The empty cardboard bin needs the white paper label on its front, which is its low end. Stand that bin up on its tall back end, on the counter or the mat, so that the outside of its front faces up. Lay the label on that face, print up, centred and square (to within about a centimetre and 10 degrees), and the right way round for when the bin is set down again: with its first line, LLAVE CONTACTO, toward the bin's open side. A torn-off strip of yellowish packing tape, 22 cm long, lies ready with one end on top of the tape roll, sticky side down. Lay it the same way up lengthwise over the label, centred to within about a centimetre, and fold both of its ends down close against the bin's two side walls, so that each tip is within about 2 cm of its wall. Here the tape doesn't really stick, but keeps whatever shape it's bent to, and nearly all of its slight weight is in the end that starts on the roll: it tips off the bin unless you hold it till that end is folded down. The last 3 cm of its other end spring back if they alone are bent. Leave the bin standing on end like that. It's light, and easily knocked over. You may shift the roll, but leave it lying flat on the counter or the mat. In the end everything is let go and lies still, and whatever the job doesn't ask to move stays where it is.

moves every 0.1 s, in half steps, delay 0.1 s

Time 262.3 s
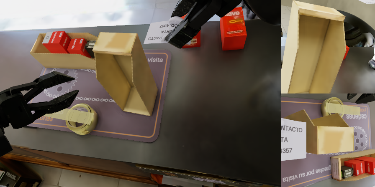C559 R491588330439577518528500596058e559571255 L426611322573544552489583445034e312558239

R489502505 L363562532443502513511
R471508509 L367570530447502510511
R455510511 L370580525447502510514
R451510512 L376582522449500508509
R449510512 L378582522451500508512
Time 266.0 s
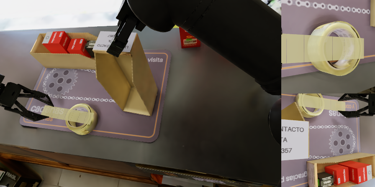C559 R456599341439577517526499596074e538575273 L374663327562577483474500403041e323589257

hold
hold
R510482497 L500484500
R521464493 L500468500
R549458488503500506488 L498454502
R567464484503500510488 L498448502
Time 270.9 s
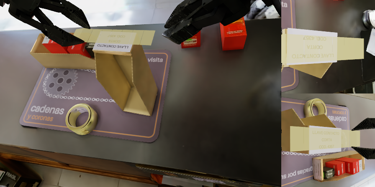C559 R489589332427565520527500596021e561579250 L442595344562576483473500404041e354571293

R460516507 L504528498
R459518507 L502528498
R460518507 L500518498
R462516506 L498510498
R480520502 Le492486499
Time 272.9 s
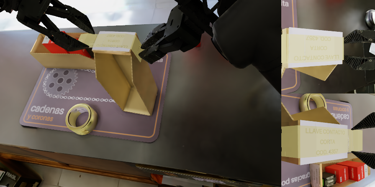C559 R472608336427565520527500596021e553590255 L442600344562577483473500404041e352570292

R492500499
R496500498
hold
hold
R515488494
R531476490
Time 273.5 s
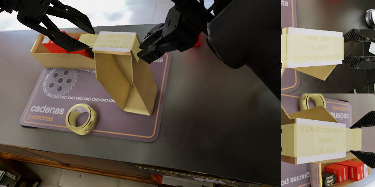C559 R471607336426565520526500596021e552590256 L442600344562577483473500404041e352570292

R526452495
R510432501
R477426509
R451434516
R426464519
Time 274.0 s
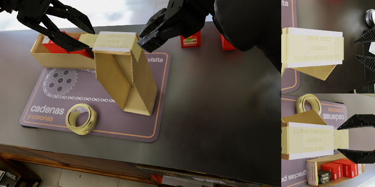C559 R472596336427565520527501596021e551585259 L442600344562577483473500404041e352570292

R416488524
R424504519
R437504513
R463508510
R478514505
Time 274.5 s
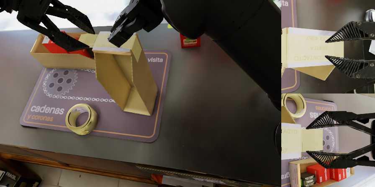C559 R456594340426565520527500596021e541584269 L442600344562577483473500404041e352570292

R492520503 L500500500500500500514
R498524500 L500500500500500500513e496488498
R500514500 L500484500500500500510e498482500
R502506500 L496470502
R502502502 L482468504500500500467
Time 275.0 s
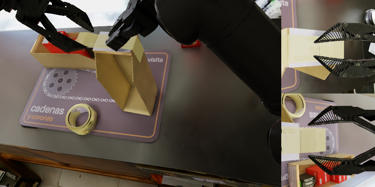C559 R454597341426565520526500596021e540586269 L442599344562577483473500404052e351568292

L469474508500500500467
L475490507502500500473
L492504503502500500489
L502518498
L502526498
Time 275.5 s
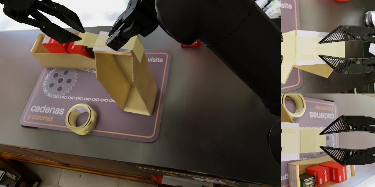C559 R454597341426565520526500596021e540586269 L438595346562577483473500404020e350566291

L502530498
Re508492497 L504530498
Re510490497 L507528495
L511528495
L515524492
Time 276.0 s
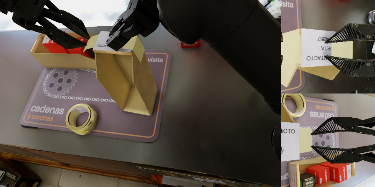C559 R454597341426565520526500596021e541585269 L438601346562577484474501404020e349569291

L519520492
L521512490
L519510492
L515506492
L511506493
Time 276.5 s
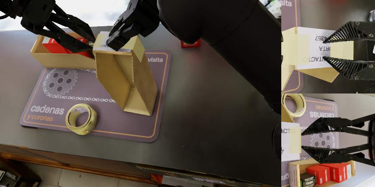C559 R454597341426565520526500596021e541585269 L441604345562577484474501404020e350571291

L507504493
L507502495
L505502495
L505502495
L504502496
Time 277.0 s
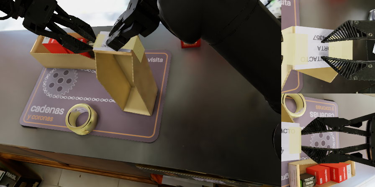C559 R454597341426565520526500596021e541585269 L442605344562577484474501404020e351571291

L504502498
hold
hold
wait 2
L482498504
L463498510
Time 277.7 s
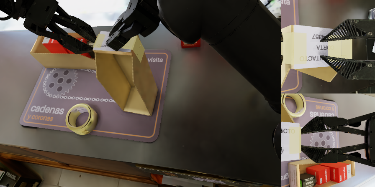C559 R454597341426565520526500596021e541585269 L442605344562577483473500404020e350571291

R502482498 L444482517500498500525
R504464498 L436468520500498500525
R527458493502500500517 L436450524500498500540
R551462486502500500517 L437442525502498500540
R580468481502500500539 L450450520502498500540
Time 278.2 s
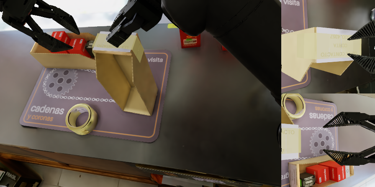C559 R457592340427565520527500596028e543582268 L430599347562577481472499404053e346568289

R594470477502500502532 L461464515502498500534
R598474477502502500540 L479482508502498500521
R592480475500500500531 L489492507502498500511
R566484482500500500529 L494498503
R547490490500502500518 L496498502e496482496
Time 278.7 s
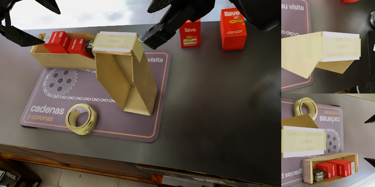C559 R479586334426565520526500597080e555578258 L424593349562576482473500404094e345565288

R519494492500500500510 L496498502e496482496
R507498495 L493498505
R500498496 L496498502
R498498496
R498498498
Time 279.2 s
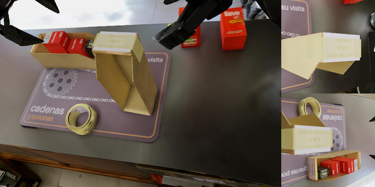C559 R483585333427565521527500596094e558577254 L423593349562577483473500404095e344563288

R498498498
hold
hold
hold
hold
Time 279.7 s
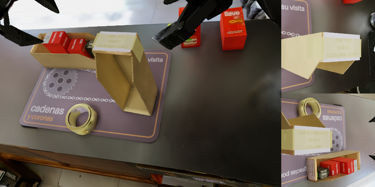C559 R483585333427565521527500596094e558577254 L423593349562577483473500404095e344563288

hold
hold
hold
hold
hold
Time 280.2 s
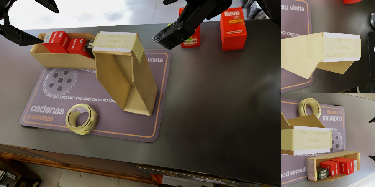C559 R483585333427565521527500596094e558577254 L423592349562577483473500404095e344563288

hold
hold
hold
hold
hold
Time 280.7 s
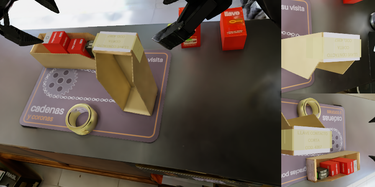C559 R483585333427565521527500596094e558577254 L423592349562577483473500404095e344563288

done
